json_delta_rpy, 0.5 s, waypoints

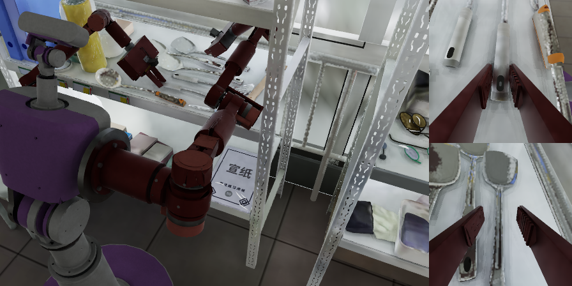R 870 -75 54, 24 67 -70, 97 -12 21, 44. L 626 23 21, 6 -64 -77, -100 -9 0, 20. Base. Head 0 46. Camera -346 -618 867, 64 28 -71, 40 -92 0

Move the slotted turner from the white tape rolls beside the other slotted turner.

{"right": {"position": {"x": -0.1, "y": -0.2, "z": 0.0}, "rotation": {"roll": 0.0, "pitch": 0.0, "yaw": 0.1}, "grip": 0.48}, "left": {"position": {"x": 0.0, "y": -0.2, "z": 0.4}, "rotation": {"roll": -0.1, "pitch": -0.3, "yaw": 0.0}, "grip": 0.39}, "head": {"pan": 0.0, "tilt": -0.1}}
